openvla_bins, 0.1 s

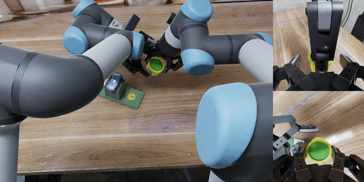R 66 -87 1103, -32 42 85, 86 50 7, 52. L 57 -88 1111, 77 58 26, -39 76 -52, 84. Camera 1009, 0 -57 -82

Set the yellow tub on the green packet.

128 128 128 128 128 128 38 128 128 128 128 128 128 127
